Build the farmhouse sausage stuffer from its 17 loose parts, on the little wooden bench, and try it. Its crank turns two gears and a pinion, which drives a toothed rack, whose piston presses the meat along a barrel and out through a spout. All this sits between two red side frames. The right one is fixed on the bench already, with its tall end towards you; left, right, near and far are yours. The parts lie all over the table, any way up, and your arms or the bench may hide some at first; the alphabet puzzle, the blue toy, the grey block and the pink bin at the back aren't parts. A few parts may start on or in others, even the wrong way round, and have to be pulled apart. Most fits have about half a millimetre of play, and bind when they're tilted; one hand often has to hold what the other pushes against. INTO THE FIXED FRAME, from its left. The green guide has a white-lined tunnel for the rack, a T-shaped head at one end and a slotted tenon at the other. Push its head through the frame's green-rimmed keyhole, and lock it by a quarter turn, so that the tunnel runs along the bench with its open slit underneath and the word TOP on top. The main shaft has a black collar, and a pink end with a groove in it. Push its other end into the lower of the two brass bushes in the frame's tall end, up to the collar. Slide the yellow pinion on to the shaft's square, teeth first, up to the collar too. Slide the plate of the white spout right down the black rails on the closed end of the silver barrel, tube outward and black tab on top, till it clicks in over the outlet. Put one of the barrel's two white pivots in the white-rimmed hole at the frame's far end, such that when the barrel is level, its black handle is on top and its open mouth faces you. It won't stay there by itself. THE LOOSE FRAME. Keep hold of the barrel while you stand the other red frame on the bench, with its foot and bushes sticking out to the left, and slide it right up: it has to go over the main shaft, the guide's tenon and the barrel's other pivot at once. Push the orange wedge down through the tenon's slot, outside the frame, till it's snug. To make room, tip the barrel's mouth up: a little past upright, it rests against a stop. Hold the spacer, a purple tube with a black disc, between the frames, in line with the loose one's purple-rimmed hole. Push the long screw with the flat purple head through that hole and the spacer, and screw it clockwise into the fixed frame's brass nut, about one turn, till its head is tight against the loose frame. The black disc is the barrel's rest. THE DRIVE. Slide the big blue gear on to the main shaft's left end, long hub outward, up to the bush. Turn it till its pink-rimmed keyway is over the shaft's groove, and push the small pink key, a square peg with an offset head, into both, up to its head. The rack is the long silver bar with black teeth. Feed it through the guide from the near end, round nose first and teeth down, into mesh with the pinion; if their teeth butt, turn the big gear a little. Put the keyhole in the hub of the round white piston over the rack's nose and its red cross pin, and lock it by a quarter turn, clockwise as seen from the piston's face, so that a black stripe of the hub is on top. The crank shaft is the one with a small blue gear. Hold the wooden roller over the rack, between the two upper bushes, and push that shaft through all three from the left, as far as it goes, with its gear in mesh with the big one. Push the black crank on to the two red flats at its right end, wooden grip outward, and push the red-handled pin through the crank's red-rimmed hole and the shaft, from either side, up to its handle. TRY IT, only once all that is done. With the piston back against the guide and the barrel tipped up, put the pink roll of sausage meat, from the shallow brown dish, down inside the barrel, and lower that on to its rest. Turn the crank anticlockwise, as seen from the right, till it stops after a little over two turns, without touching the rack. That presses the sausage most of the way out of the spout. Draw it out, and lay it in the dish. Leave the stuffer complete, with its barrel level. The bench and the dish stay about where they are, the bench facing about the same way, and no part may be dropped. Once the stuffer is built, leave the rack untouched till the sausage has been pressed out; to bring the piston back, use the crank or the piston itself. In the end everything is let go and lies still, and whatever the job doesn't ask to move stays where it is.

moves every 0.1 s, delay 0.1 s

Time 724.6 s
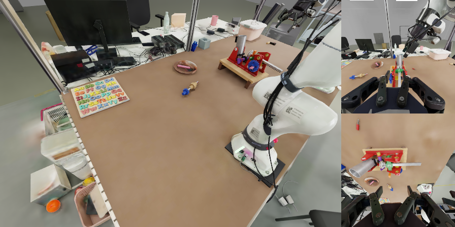C550 R689576494457587474553501415078e835502495 L703571453449533580585503553044e639506347

L481514508489498505500e498500505
L477517509487498506500e497500505
L475520509485498506500e496500506
L472522509483499506500e495500506
L470525509482500506500e494499506
